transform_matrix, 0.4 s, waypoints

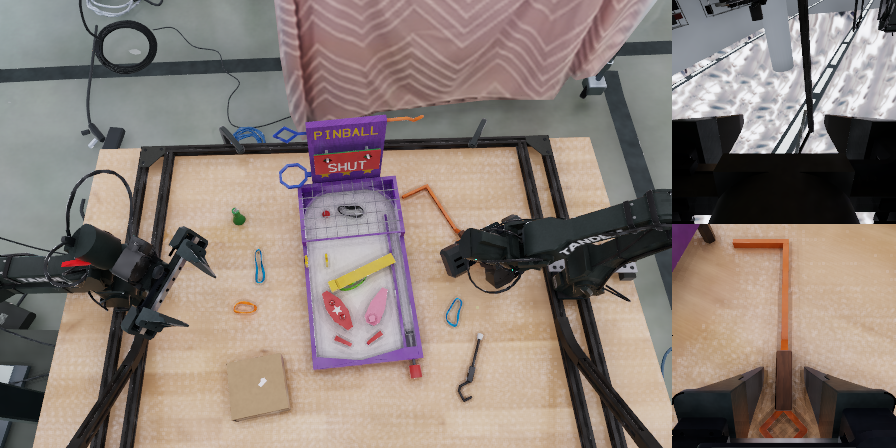R 109 -257 20, 53 27 -81, 44 -90 -1, 37. L -84 249 264, -49 -82 29, 87 -47 15, 80. Camera -312 22 997, 43 1 -90, -2 -100 -2
right matrix: 0.730 0.437 0.526 0.109 0.348 -0.899 0.265 -0.257 0.589 -0.010 -0.808 0.020; gripper: 0.037
left matrix: -0.010 0.871 -0.490 -0.084 -0.328 -0.466 -0.822 0.249 -0.944 0.153 0.291 0.264; gripper: 0.080

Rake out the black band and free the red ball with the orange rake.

right matrix: 0.729 0.436 0.528 0.108 0.350 -0.900 0.260 -0.257 0.589 -0.005 -0.808 0.020; gripper: 0.000
